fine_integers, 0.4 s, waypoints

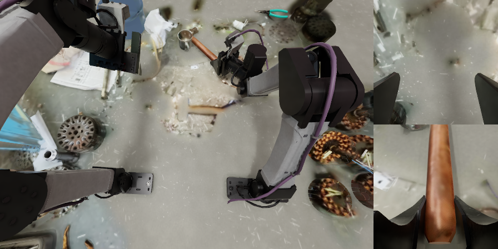R 516 -92 23, 74 63 -22, 64 -77 -3, 27. L 350 214 175, 48 -9 -87, -18 -98 0, 86. Camera 58 1 556, 29 3 -96, 5 -100 -2
51637,-9199,2274,-20299,-7055,-16094,2713,35007,21410,17454,29878,-2682,7744,8564

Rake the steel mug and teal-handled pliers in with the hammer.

47582,-7508,2733,-19624,-7796,-15973,0,34998,21462,17535,29890,-2663,7798,8700
